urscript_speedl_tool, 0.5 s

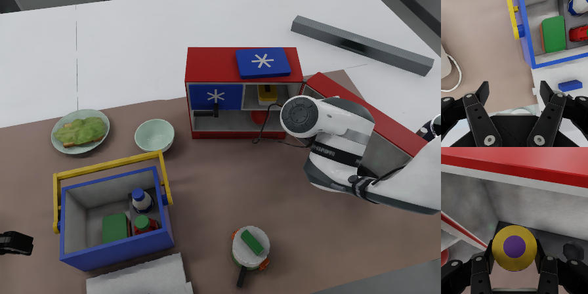R 273 672 535, 35 76 55, 82 3 -57, 50. L -414 582 137, 2 100 7, 100 -3 4, 77. Camera 834, 0 83 55, 100 0 0

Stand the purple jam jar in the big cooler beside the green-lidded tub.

speedl(in_tool([-0.054, -0.055, -0.093, 0.15, -0.02, -0.18]), a=5) # right
rq_move(225) # right
speedl(in_tool([0.000, 0.000, 0.000, 0.00, 0.00, 0.00]), a=5) # left
rq_move(34) # left
